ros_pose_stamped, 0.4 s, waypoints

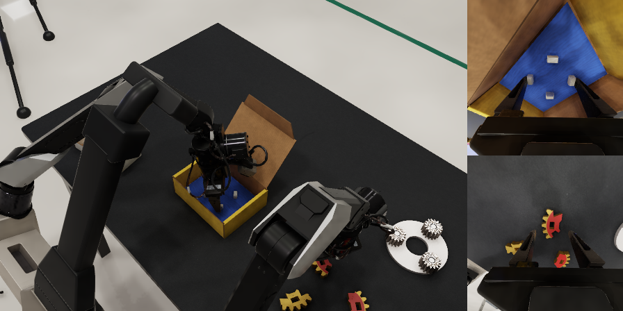R 377 -304 51, 10 18 -98, 87 -49 0, 64. L 341 -3 24, 13 -12 -98, -71 -71 -1, 85. Camera -106 -516 964, 45 47 -76, 72 -69 0
right_pose: {position: {x: 0.3767, y: -0.3041, z: 0.0508}, orientation: {x: -0.857, y: -0.504, z: -0.090, w: 0.053}}
right_gripper: {position: 0.0641}
left_pose: {position: {x: 0.3411, y: -0.0029, z: 0.0242}, orientation: {x: 0.921, y: -0.380, z: 0.084, w: 0.031}}
left_gripper: {position: 0.0852}

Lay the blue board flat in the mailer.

right_pose: {position: {x: 0.3769, y: -0.3014, z: 0.0440}, orientation: {x: -0.857, y: -0.504, z: -0.091, w: 0.054}}
left_pose: {position: {x: 0.3408, y: -0.0029, z: 0.0236}, orientation: {x: 0.921, y: -0.380, z: 0.084, w: 0.031}}
left_gripper: {position: 0.0966}
